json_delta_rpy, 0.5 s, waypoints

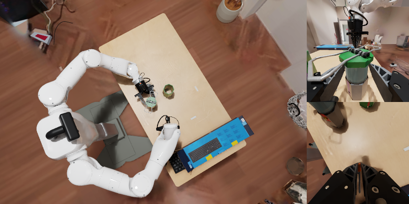R 475 -192 88, 4 15 -99, 94 -35 -2, 8. L 451 8 95, 9 -98 -17, -100 -9 0, 59. Camera 388 -162 1407, 6 12 -99, 90 -43 0

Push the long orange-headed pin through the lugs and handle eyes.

{"right": {"position": {"x": 21.1, "y": 37.2, "z": 18.8}, "rotation": {"roll": -0.2, "pitch": 0.5, "yaw": -32.7}, "grip": 0.00}, "left": {"position": {"x": 0.1, "y": 0.0, "z": 0.0}, "grip": 0.54}}
